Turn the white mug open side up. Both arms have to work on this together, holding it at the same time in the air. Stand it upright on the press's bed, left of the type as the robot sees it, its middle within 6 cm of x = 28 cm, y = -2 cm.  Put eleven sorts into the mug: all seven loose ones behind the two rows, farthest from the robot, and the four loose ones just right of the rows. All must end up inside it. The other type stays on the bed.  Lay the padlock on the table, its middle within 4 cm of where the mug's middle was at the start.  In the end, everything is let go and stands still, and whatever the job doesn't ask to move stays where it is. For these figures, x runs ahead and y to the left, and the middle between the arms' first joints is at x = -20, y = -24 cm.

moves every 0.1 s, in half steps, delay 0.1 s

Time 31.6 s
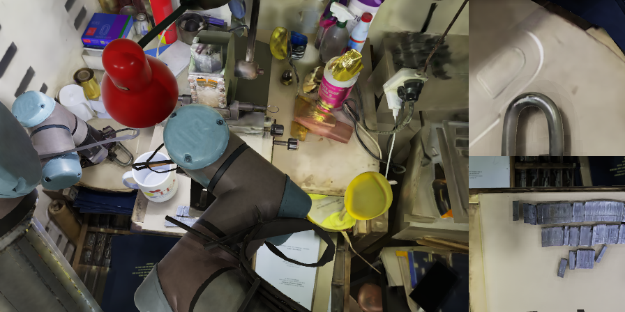C562 R492660324503596526401500512030 L413715363515597518436523426010

L498510498500498500510
L498506498500498500510
L500506498500500500510
L500504498500500498510
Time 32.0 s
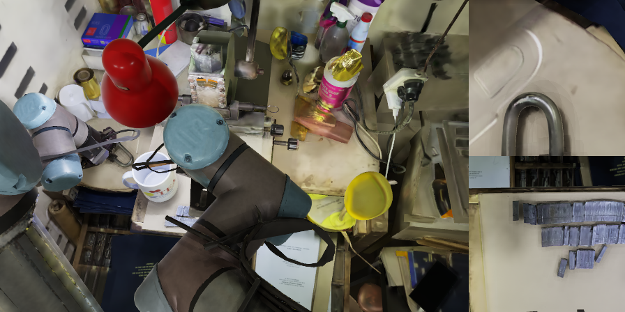C562 R492660324503596526401500512030 L413716363515597518437524426022

L500504498
hold
hold
hold
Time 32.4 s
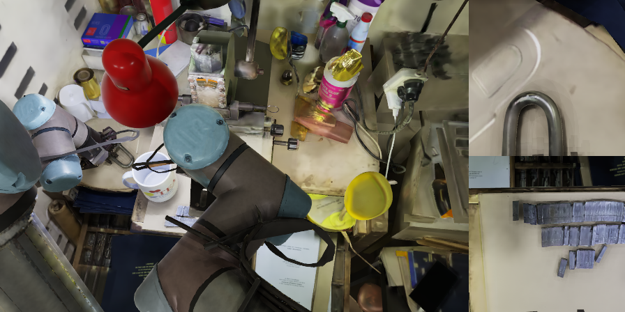C562 R492660324503596526401500512030 L413716363516597518437524426020

hold
hold
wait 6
R498514502496508500488 L498484498
R496530504490516503488 L495470494
